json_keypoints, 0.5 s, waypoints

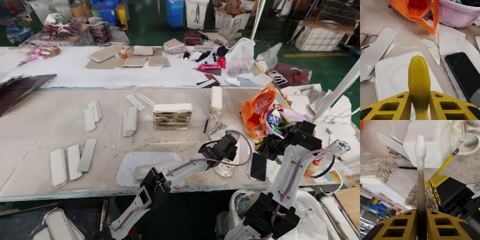R 365 -371 287, 56 28 -78, -78 49 -38, 9. L 428 -289 181, 65 -57 -50, -59 -79 15, 16. Camera -56 -38 879, 68 3 -73, 7 -100 2
{"right": {"points": [298.4, -403.7, 381.5, 376.2, -377.6, 292.8, 353.8, -363.7, 281.9]}, "left": {"points": [349.8, -219.9, 241.2, 416.8, -303.3, 183.9, 438.3, -274.3, 178.6]}}

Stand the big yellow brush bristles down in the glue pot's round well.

{"right": {"points": [298.3, -403.7, 381.4, 372.8, -375.6, 291.1, 357.2, -365.8, 283.4]}, "left": {"points": [356.2, -222.5, 217.3, 419.1, -298.1, 147.8, 430.8, -282.4, 144.2]}}
